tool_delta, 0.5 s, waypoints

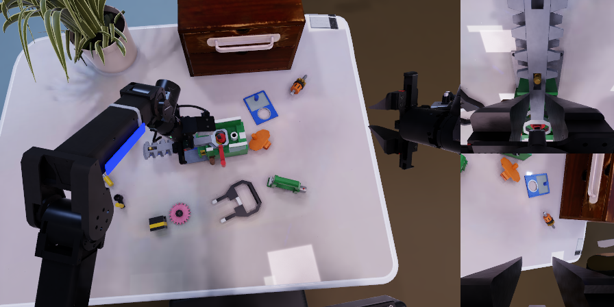R 282 466 223, -24 80 54, -15 -58 80, 39. L -130 684 256, 27 96 4, -16 0 99, 22. Camera 759, -2 95 30, 100 2 0

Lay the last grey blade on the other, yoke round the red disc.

R500500500500500500499 L497501504500500500488
